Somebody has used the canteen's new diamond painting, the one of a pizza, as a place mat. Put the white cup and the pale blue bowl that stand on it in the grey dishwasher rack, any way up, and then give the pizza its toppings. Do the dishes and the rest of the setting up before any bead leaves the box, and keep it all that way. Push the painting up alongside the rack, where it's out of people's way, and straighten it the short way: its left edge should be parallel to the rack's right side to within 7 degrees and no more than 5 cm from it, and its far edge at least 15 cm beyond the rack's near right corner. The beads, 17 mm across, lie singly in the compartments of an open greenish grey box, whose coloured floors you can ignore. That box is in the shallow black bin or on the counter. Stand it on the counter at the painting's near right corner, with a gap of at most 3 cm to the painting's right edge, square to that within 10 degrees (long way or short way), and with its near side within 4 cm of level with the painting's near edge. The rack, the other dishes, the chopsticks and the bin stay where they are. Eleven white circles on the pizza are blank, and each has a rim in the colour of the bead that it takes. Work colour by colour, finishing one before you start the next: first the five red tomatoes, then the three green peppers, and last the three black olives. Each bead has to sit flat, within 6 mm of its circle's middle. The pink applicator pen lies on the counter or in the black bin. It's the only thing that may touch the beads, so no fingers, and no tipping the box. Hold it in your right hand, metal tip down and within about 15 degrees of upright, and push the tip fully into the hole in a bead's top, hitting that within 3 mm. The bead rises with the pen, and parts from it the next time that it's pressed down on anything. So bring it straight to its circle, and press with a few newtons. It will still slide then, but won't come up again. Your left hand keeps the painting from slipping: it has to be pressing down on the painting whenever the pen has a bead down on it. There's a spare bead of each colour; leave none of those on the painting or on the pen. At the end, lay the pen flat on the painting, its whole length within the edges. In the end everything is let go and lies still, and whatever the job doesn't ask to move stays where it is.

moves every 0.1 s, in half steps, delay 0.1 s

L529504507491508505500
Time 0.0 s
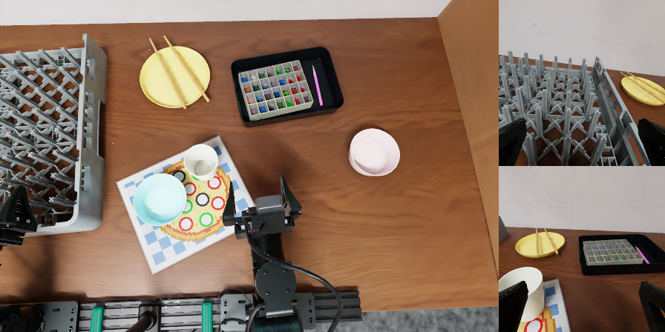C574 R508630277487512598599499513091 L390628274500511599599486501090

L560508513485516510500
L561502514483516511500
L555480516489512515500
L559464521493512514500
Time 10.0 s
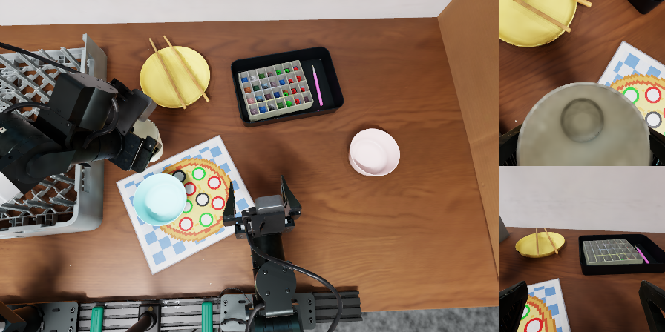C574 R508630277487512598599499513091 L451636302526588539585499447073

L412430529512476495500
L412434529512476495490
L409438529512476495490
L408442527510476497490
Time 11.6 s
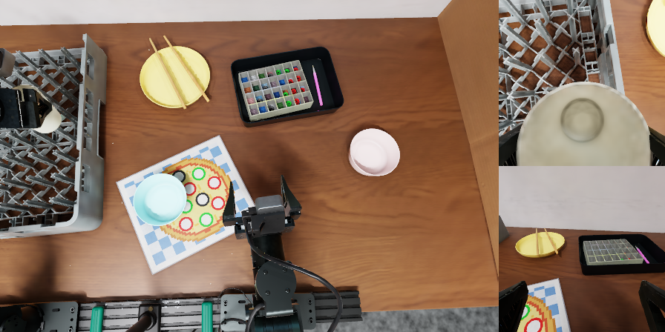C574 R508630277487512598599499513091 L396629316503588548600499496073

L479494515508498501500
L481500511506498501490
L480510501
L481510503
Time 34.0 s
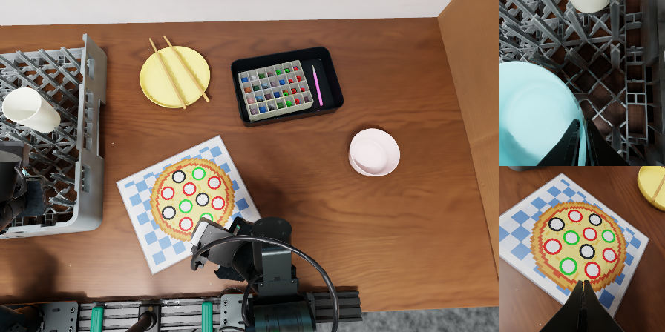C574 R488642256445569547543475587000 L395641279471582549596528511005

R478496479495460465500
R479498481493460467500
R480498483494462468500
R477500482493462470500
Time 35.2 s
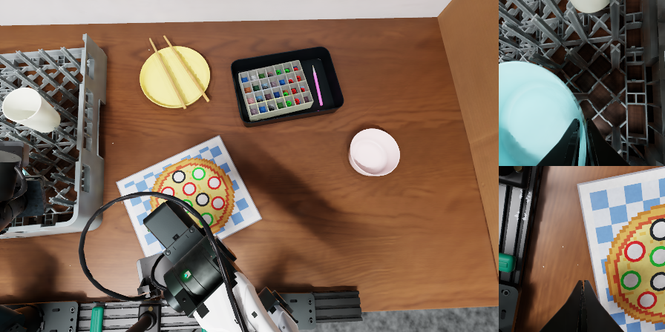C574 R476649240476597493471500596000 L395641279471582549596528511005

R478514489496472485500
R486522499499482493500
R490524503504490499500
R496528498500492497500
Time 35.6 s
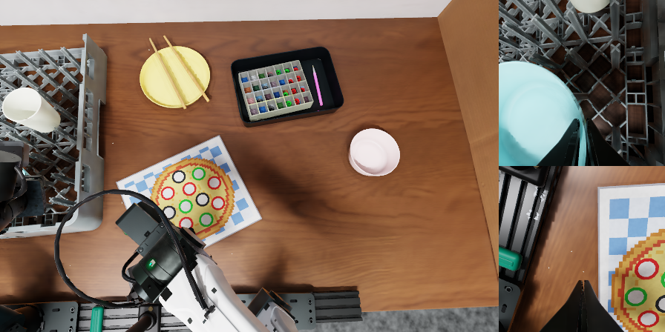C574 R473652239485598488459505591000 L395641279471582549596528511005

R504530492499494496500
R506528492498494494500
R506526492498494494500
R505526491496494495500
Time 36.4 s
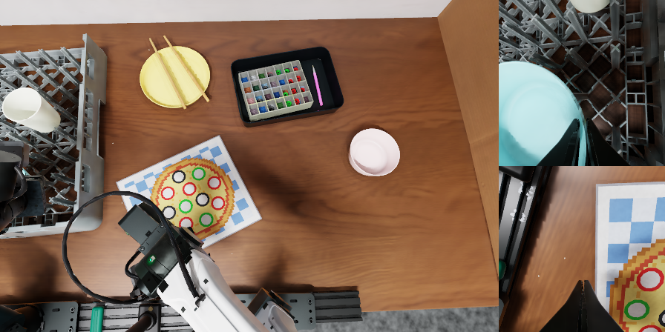C574 R472658239486598487457506590000 L395641279471582549596528511005

R504510492497496497500
R504510492
R504510492
R505508493
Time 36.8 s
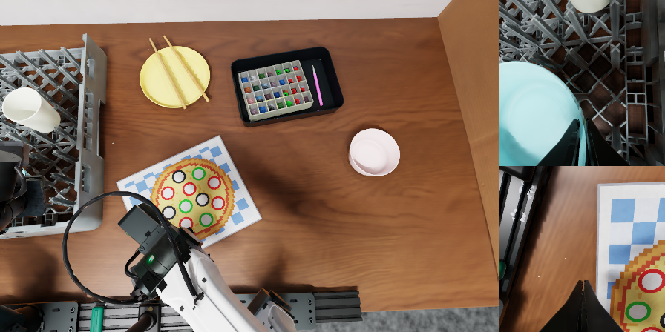C574 R472658239487598487457506590000 L395641279471582549596528511005

R502504496
hold
hold
hold
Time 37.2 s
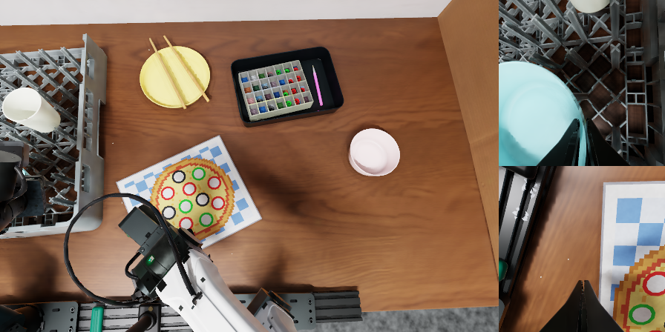C574 R473659238488598486456507589000 L395641279471582549596528511005

hold
R497528500485500492500 L501500502500500500540
R493556501470500486500 L501500502500500500540
R493562501458502481500 L500500503501500502530
R485542507456504485500 L500498503501500502507
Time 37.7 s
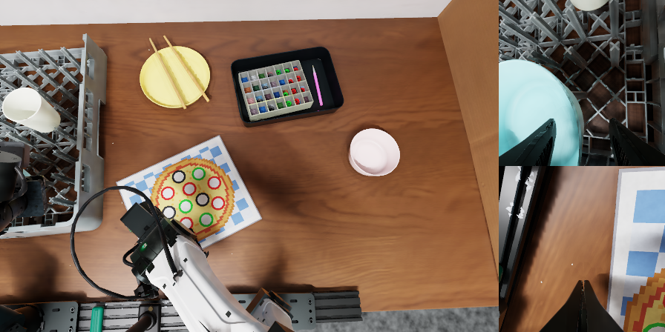C574 R474667236497597475456521587000 L395641279471583548596527510044

R473516515464504494500
R475506513470504499500
R478500511483504504500 L504474502
R479500509491504508500 L508448501506500501500
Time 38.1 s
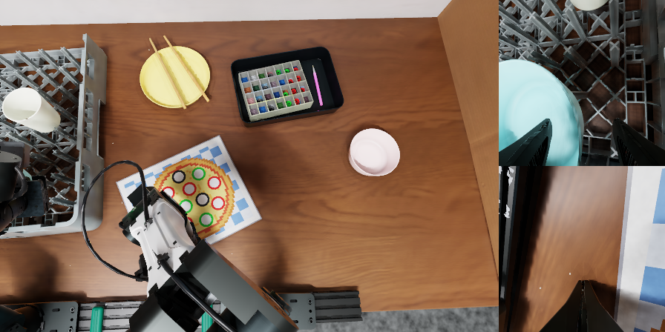C574 R474671236508590456461543581000 L395641279471583547596528510049

R479500509496504508500 L513418500509500498500
R479500509496504508500 L518396500513498497500
R479500509496504508500 L514408501515496496500
R479500509496504508500 L513406500516496497500
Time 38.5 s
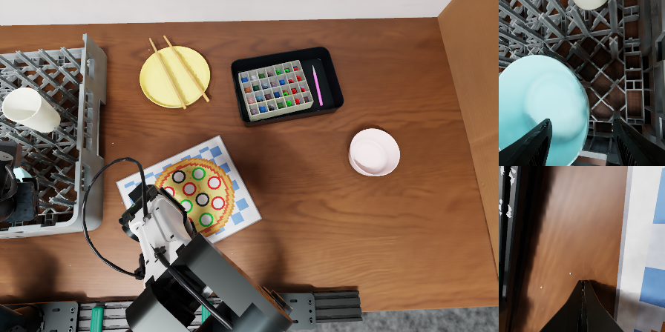C574 R474671236508589455461544581000 L396633276471585544595529507049

R479500509498504510500 L508404491510496499500
R479500509498504510500 L507418496512496498500
R481500508496504508500 L498434494521506488500
R479500509498504510500 L486454477523516481500
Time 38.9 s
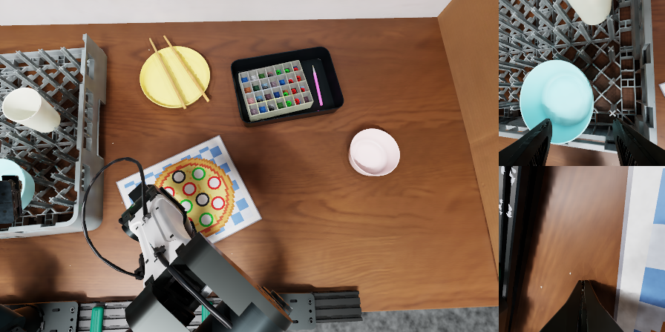C574 R474671236508589455461545580000 L397621274471584546595529508049

R479500509498506510500 L482456463524528475500
R481500508496506508500 L484466456521534475500
R481500508498506507500 L494478461515540477500
R481500508498506507500 L503486466512540480500
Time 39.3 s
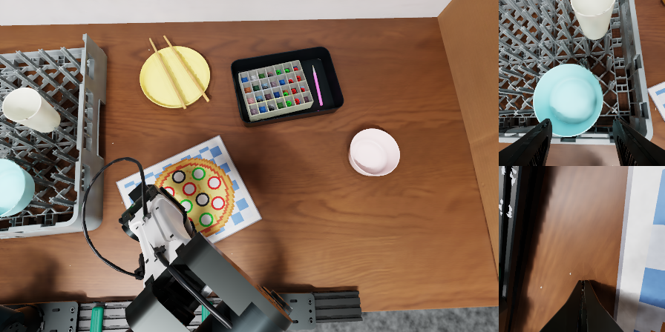C574 R474671236508589455461545580000 L392613269485579559599516504049

R481500508498506507500 L511488473509540482500
R481500508498506507500 L520494483507534486500
R481500508498506507500 L523492486508530488500
R481500508498506507500 L518496487505526488500
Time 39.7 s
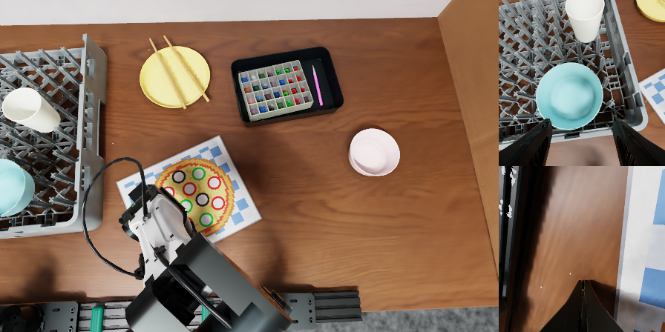C574 R474671236508589455461545580000 L390611265498576565599508493049

R481500508498506507500 L511492485508522488500
R481500508498504507500 L513492484508524488500
R481500508498504507500 L516490482508524488500
R479500509498506507500 L517490483508526488500
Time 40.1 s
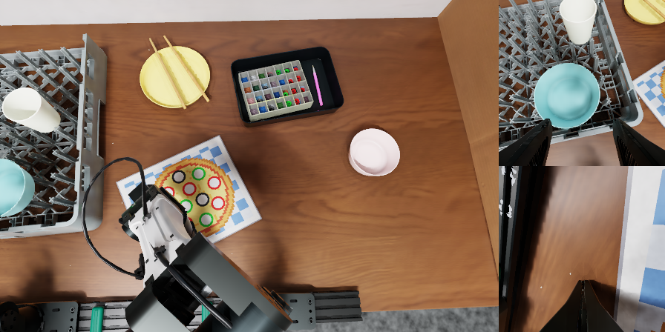C574 R474671236508589455461545580000 L389610263505574567599504488049

R481500511499506508500 L519490489508522491500
R481500511499506508500 L523488496509520495500
R481500508498504507500 L522488498507514496500
R481500508498506507500 L514490498506508498500
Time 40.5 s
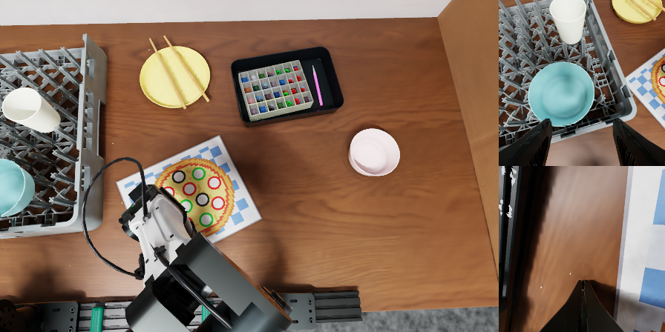C574 R474671236508589455461545580000 L390610261513573567598500481049

R481500508498506507500 L512490498506506498500
R481500508498506507500 L512492498505506496500
R481500508498506507500 L509492498505504496500
R481500508498506507500 L504496499
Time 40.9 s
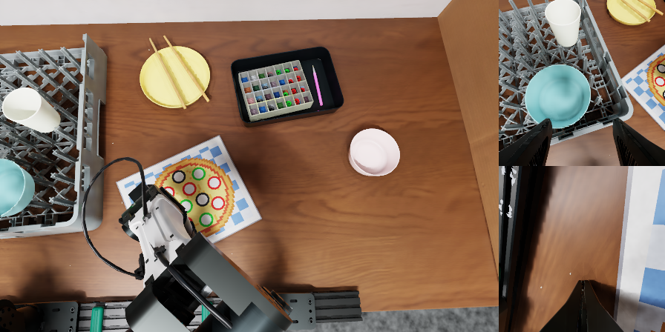C574 R474671236508589455461545580000 L391609261515572568598500479049

R481500508498506507500
R481500508498506507500
R481500508498506507500
R481500508498506507500
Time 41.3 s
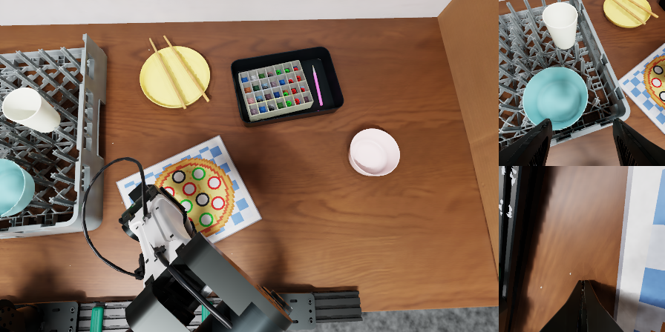C574 R474671236508589455461545580000 L391608261516571569598499478049

R477498514498506507500
R476498518498508507500
R471498527499510508500
R467498535499512508500
R458498543501514510500
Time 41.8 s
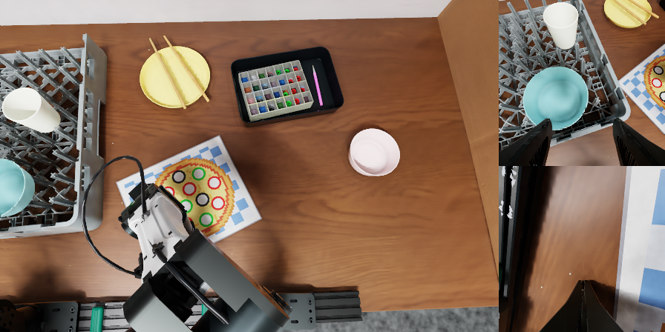C574 R474671237508588452462547580000 L391608261516571569598499478049

R450498549505516509500
R447498552506518508500
R445498553505520506500
R447498552504520505500
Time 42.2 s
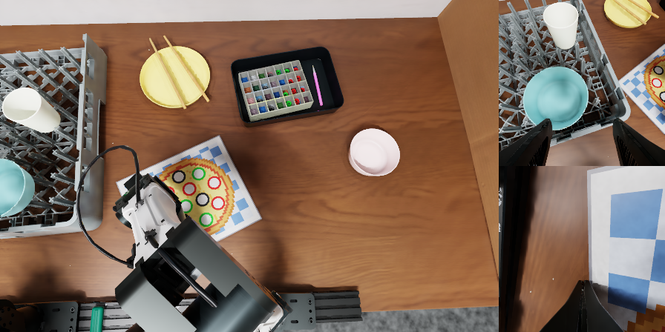C574 R469671240505588452464546581000 L391608261516571569598499478049

R447498555507520505500
R448498556508520506500
R452498555508520506500
R458500550508518504500
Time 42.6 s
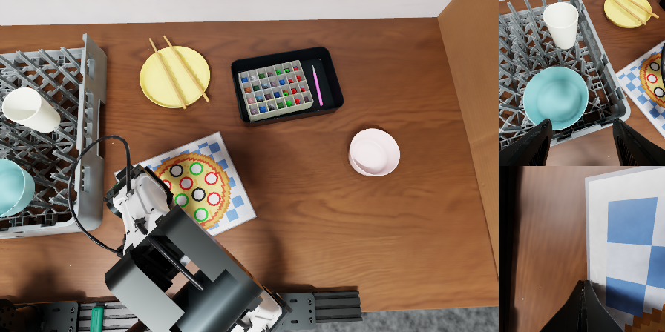C574 R464671244502587451468547583000 L391608261516571569598499478049

R469498544507516502500
R474498540507514502500
R472498541507514502500
R471500543507514502500
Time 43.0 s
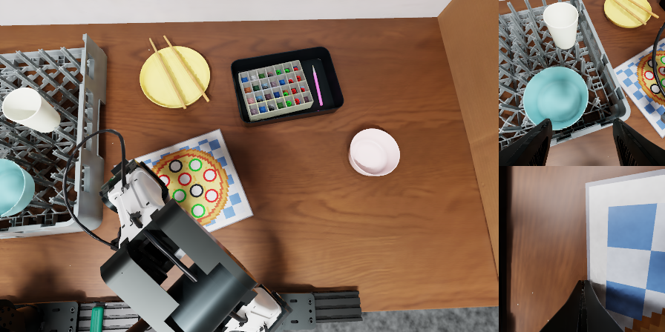C574 R461671246500587451471547584000 L391608261516571569598499478049

R472500544508514504500
R473500543508514504500
R478500539507512502500
R482500538507510502500
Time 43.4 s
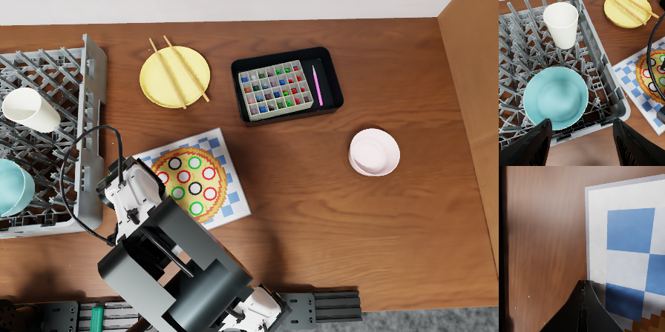C574 R459671248499587452473546585000 L391608261516571569598499478049

R485500536507510502500
R485500536507508502500
R487500534507508502500
R486500533507508502500
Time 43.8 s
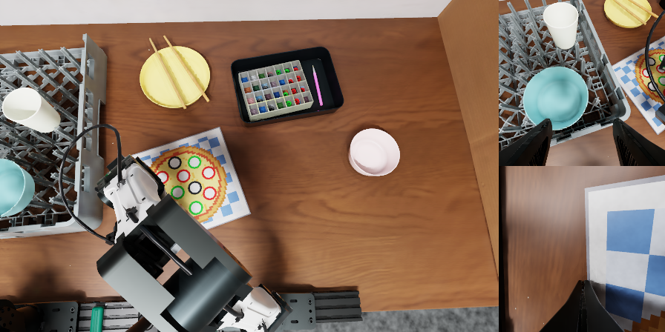C574 R458671248498587451474547585000 L391608261516571569598499478049

R489500527507508502500
R496502517506504501500
R499502511
R499502511
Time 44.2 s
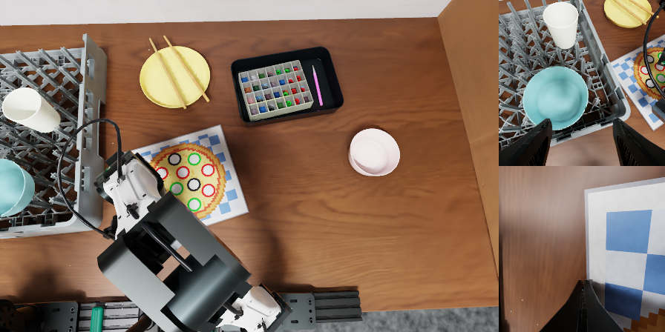C574 R457671251496588453476545586000 L391608261516571569598499478049

R499502511
R501502510
R502502509
R501502507
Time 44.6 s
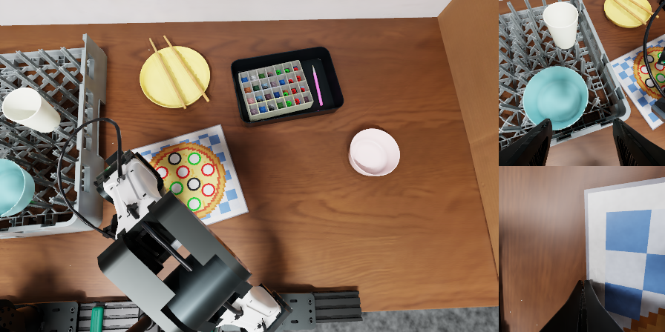C574 R456671251495588453477545586000 L391608261516571569598499478049

R501502507
R498502507502502499500
R492502506502506499500
R487502513502508499500
R483502520503510500500
R478502526503510500500
R474502532503510500500
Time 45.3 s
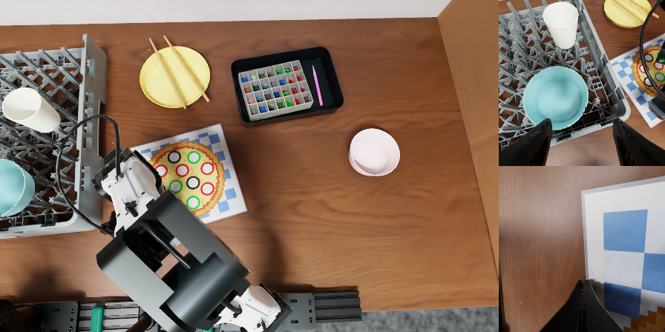C574 R455670253494588454480544587000 L391608261516571569598499478049

R474504535501512502500
R474504532500512500500
R484506521500508500500
R486506517500508500500
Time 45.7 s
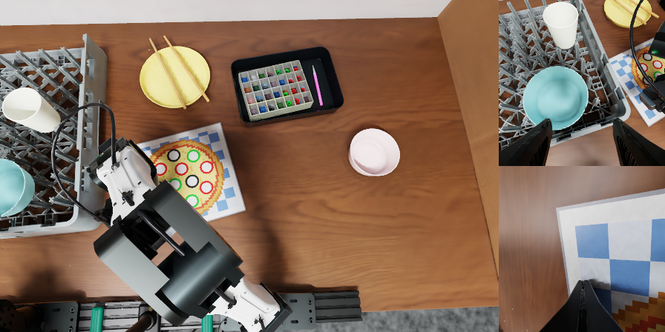C574 R451670258491589455485543589000 L391608261516571569598499478049

R487506516499508498500
R486506517499508498500
R491506510
R492506509
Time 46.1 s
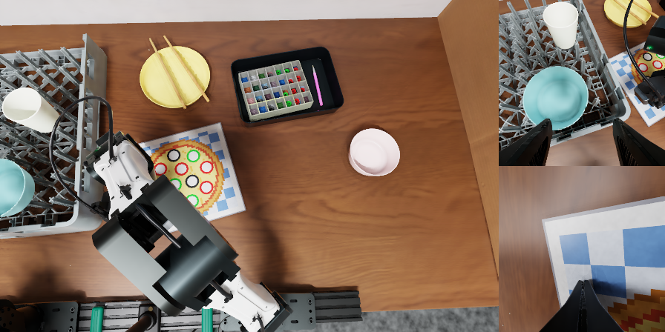C574 R449670261489589456489543590000 L391608261516571569598499478049

R491506510499504498500
R489506512499506498500
R489506512500506500500
R492506509
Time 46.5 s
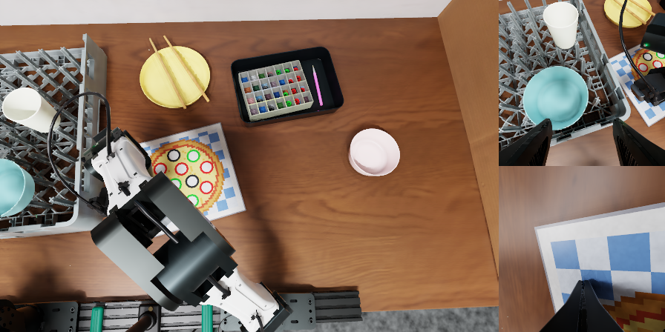C574 R447670263489589456491543590000 L391609261516571569598499478049

R495506504
R500506500
R502506499
R502506496
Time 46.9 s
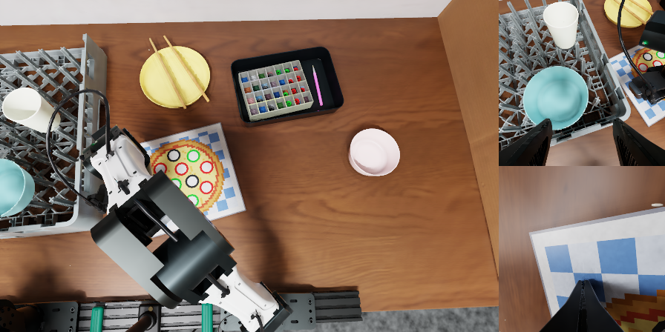C574 R446670264487590457492542590000 L391609261516571569598499478049

R502506496
R502506496
R502506496
R502506496
R497488503499500498500
R492470506501500502500
R512464483503494500500
R536462452503488497500
R536464449502488499500
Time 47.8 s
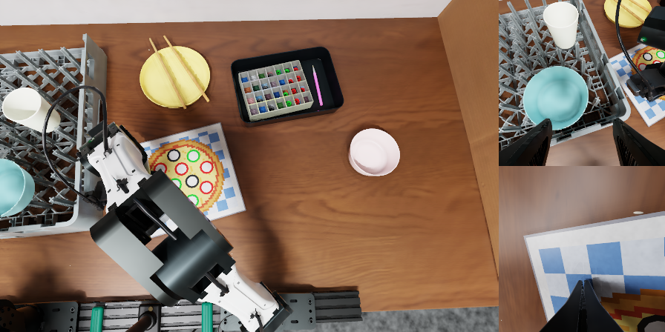C574 R446670265488590459492540591000 L391609261516571569598499478049

R538464442504484502500
R540472433505480503500
R545480423505476503500
R539482428507478505500
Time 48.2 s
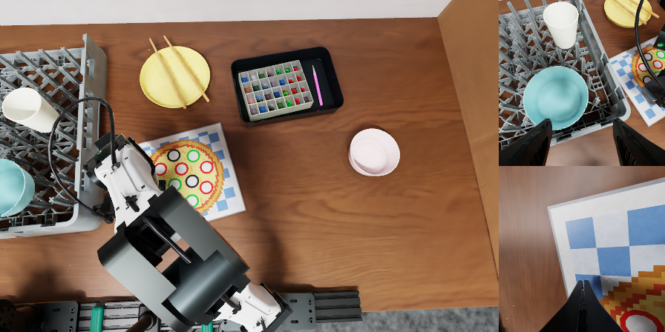C574 R452668259491592461489538592000 L391609261516571569598499478049

R536486437505480503500
R524496451503484503500
R515506464500488503500
R510508471497490503500
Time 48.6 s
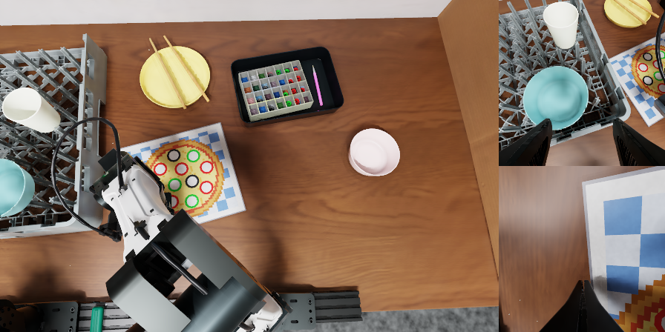C574 R456668254493593464483534592000 L391609261516571569598499478049

R511508470496490501500
R511510470496492501500
R513514469494492499500
R513514466493492498500
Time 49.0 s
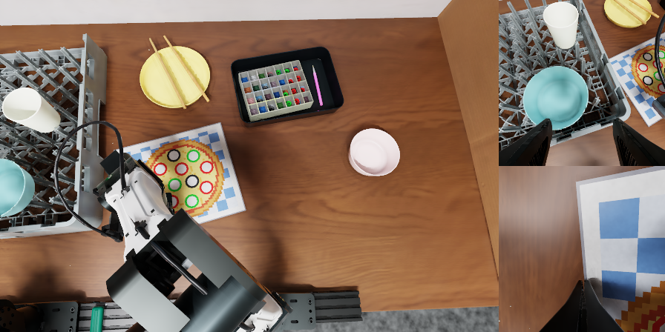C574 R456670254491594466482532593000 L391609261516571569598499478049

R513516466492492496500
R513514466492492496500
R513514466492492496500
R513514466492492496500
R513514466492492496500
R513514466492492496500
R513514466492492496500
R513514466492492496500
R513514466492492496500
R510492468493492498500
R505472472494492499500
R507472471494492499500
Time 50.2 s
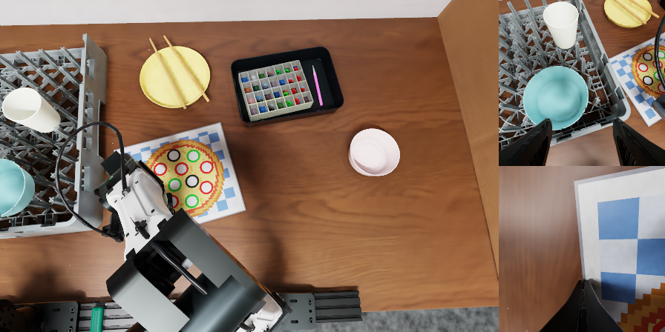C574 R456670254491594466482532593000 L391609261516571569598499478049

R505476472496492501500
R501484476498492504500
R501492476497492503500
R504496473497492503500
R505498472496492501500
R507502471496492501500
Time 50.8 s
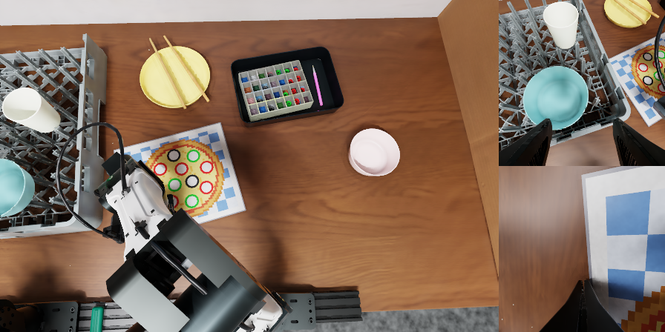C574 R457670253492593465482533593000 L391609261516571569598499478049

R508508470494492499500
R512514467494492499500
R512512467493492498500
R513508469493492498500
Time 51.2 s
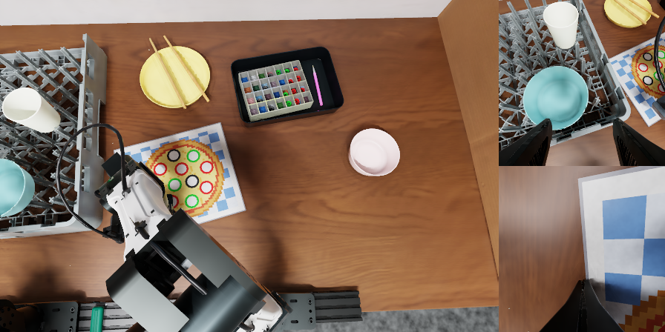C574 R456671253491594466481532593000 L391609261516571569598499478049

R511506470493492498500
R511506470493492498500
R511506470493492498500
R511506470493492498500
R511506473493494498500
R513506471493494498500
R507510481493496498500
R504516492493496498500
R498514501493498498500
R492514509493498498500
R484514516494500499500
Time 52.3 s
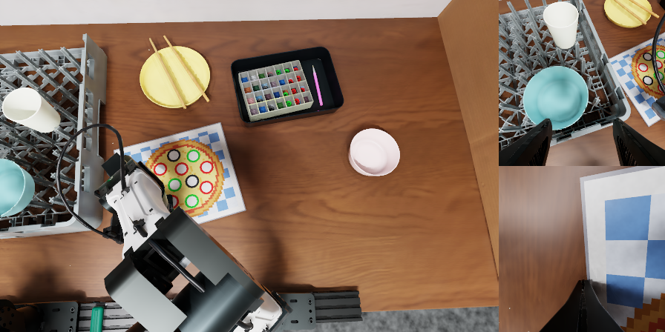C574 R456671253493593464481535592000 L391609261516571569598499478049

R478514524
R473514530501502502500
R470514536504502505500
R469514541505504503500
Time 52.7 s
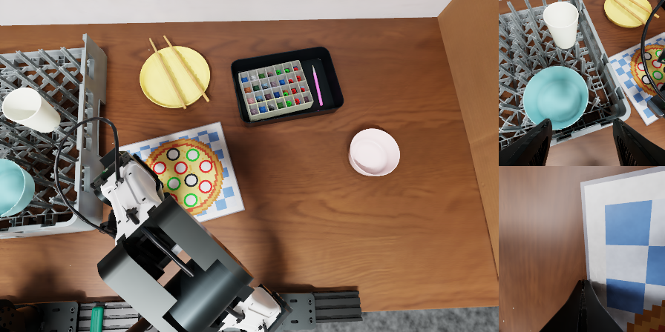C574 R454671254493591459483539590000 L391609261516571569598499478049

R470514546507504502500
R479514538508504501500
R485514536507504499500
R488514533507504496500
